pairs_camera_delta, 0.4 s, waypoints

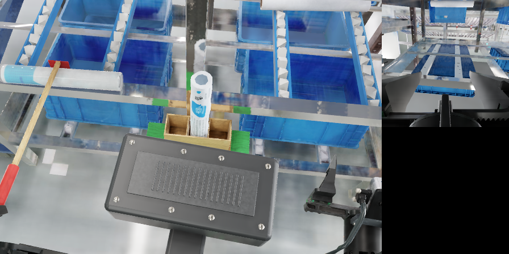R 274 67 610, 20 -86 47, -98 -16 12, 86. L -354 154 694, 62 -16 77, -66 41 62, 21. Camera 767, 0 -42 -91

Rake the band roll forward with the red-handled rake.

R: position x=+0 y=+0 z=+0 | L: position x=+3 y=-1 z=-2 rotation rx=-0.4 ry=+1.3 rz=+0.3 grip=-21
